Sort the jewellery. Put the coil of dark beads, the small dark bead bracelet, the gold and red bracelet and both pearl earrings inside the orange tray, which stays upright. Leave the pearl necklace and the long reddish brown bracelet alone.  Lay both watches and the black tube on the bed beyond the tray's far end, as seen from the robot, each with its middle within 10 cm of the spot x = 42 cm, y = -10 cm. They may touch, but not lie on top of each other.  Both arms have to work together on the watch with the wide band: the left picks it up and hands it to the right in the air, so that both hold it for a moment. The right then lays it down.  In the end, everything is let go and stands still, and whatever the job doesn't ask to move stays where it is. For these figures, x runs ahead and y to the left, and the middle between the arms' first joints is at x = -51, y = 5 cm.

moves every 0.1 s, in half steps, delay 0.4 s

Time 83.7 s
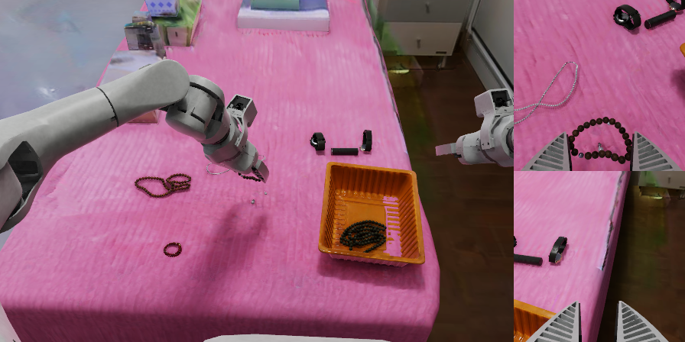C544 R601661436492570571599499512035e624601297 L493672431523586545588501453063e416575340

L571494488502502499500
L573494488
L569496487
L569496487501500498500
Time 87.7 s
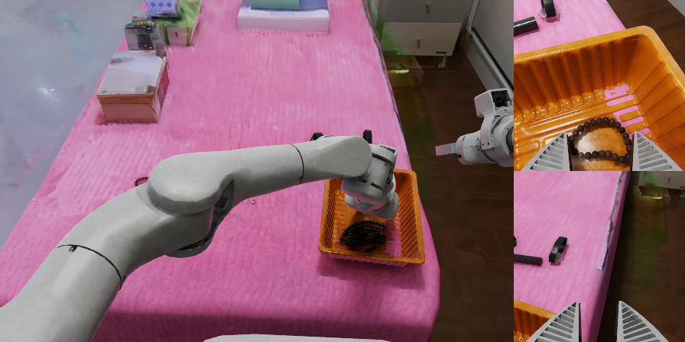C544 R601661436492570571599499512035e624601297 L563693421526583550588501453063e475586340

hold
hold
hold
L500488500
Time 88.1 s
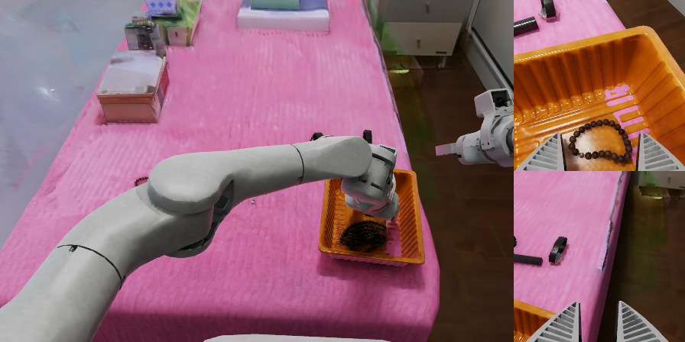C544 R601661436492570571599499512035e624601297 L563693421525583550588501453076e475586340

L500478500
L502460499
L501450496
L495436497500504500500
L488428497
L462430494498506501500
L439436486498508501500
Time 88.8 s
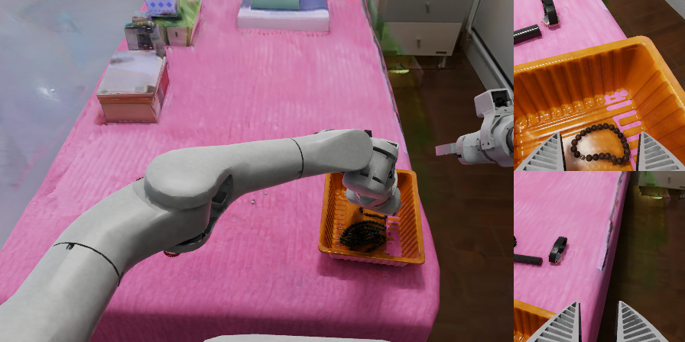C544 R601661436492570571599499512035e624601297 L563688421525583550588501453076e473584341

L425454487
L425474487499504502500
L435484487498506501500
L433488487498506501500
